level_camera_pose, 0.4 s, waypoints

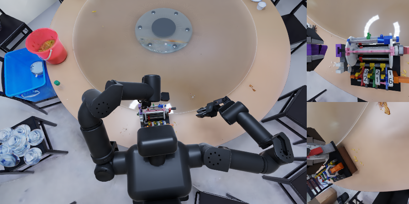R 292 1038 277, -64 77 -5, -31 -32 -90, 25. L -84 948 310, -25 97 -2, 9 0 -100, 22. Camera 1258, -2 94 33, 100 2 0
R573760319436577495469468410025 L479737328475597498509500400022

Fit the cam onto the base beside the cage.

R573759319436576494469468410026 L479747327476597497509499400000
